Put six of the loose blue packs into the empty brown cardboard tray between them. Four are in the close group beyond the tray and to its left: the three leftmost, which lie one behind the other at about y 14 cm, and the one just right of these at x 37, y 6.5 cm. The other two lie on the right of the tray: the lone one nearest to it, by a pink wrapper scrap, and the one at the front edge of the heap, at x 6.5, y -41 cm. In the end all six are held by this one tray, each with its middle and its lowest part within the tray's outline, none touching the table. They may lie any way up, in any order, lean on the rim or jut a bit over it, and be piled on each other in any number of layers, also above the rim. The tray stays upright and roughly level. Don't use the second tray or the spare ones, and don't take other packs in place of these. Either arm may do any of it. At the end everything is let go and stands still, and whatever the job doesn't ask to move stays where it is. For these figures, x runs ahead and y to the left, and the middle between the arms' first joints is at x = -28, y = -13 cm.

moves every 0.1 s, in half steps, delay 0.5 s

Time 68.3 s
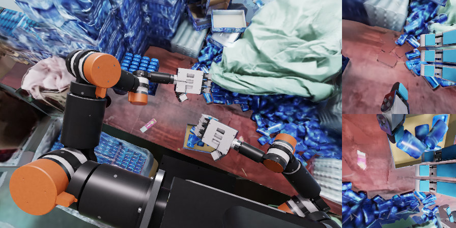C571 R549717299543587523546501411043e633693234 L523712362489586550591488540042e436618334

R502504499
R502504499
R504504499e522488516
R504504499e527484519
R507504502
R504504499
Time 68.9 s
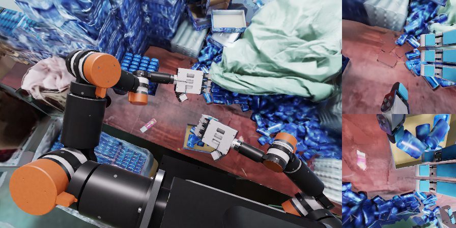C571 R550717300544587524547501412043e637691236 L523712362489586550591488540042e436618334

R504504499
Re516488512
R502502499e517486515
R504504501
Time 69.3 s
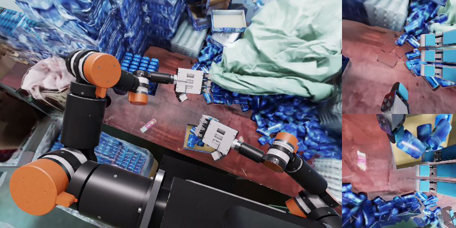C571 R550718300544587524547501412043e640689238 L523712362489586550591488540042e436618334

R504504499
R504504499
R502504499
R502504499e514490510
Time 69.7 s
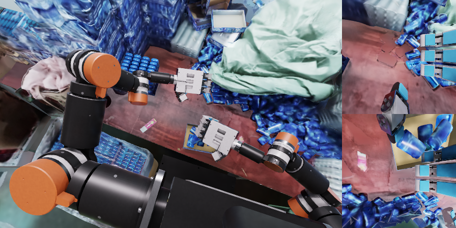C571 R551719300544587524547501412043e641688239 L523712362489586550591488540042e436618334

R502506499e516488512
R504506501
R502502499
R502502499
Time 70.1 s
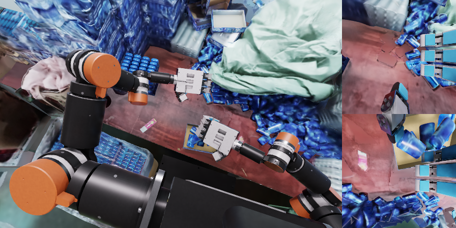C571 R551719300544587524547501412043e643688240 L523712362489586550591488540042e436618334

R502504499
R502506499e511492507
R502506499e511490509
R503504501
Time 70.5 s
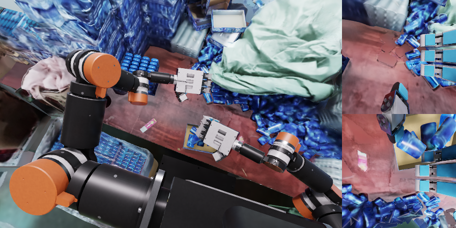C571 R552720299544587524547501412043e645686241 L523712362489586550591488540042e436618334

R500504500
R500506500
R502506499
R502506499
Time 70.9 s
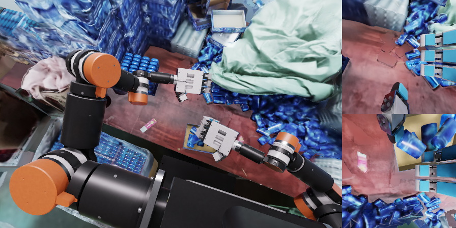C571 R552721299544587524547501412043e645686241 L523712362489586550591488540042e436618334

R500506500
R500504500e507492508
Re507490508
hold
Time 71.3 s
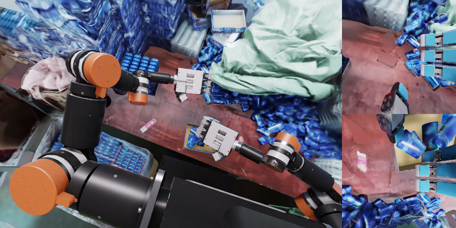C571 R552722299544587524547501412043e646685242 L523712362489586550591488540042e436618334

hold
hold
hold
hold
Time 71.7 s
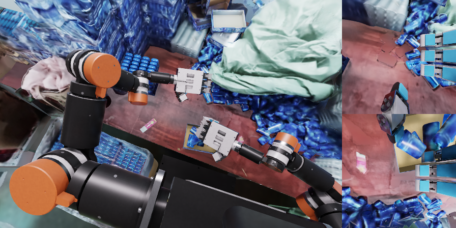C571 R552723299544587524547501412043e646685242 L523712362489586550591488540042e436618334

R500498500500500500519
R500496500500500500519
R500496500500500500514
R500494500500500500509
R500482500500500500505
R502470499
R524446503503496503500
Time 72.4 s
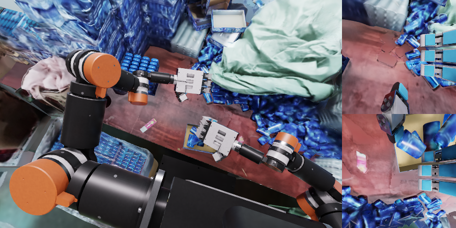C571 R552723299544587524547501412055e647684243 L523712362489586550591488540042e436618334

R546426506504492505500e565458521
R588446514510490505500e607460500
R621470517516488503500
R618508507509498501500
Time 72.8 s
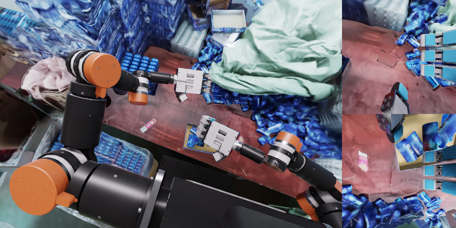C571 R553720299544587524547501412061e648683243 L523712362489586550591488540042e436618334

R602532499505504503500
R567528494e549518443
R544522494498504501500e518528457
R515508495
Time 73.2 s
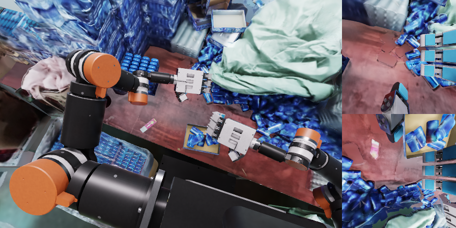C571 R569707301538586534554510417062e665677242 L523712362489586550591488540042e436618334

R503502497
hold
hold
hold
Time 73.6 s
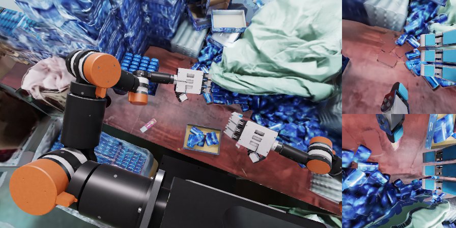C571 R584712301538585537553513416062e680675234 L523712362489586550591488540042e436618334

hold
hold
hold
hold
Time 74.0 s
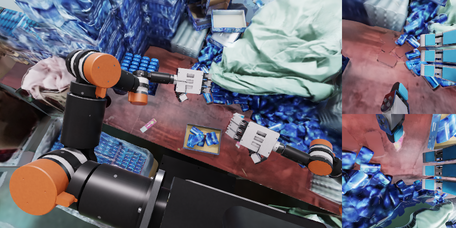C571 R585713300537586536552512416062e681677231 L523712362489586550591488540042e436618334

hold
hold
hold
hold
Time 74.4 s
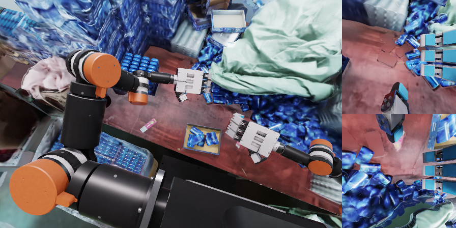C571 R585713300537586536552512416062e681677231 L523712362489586550591488540042e436618334

hold
hold
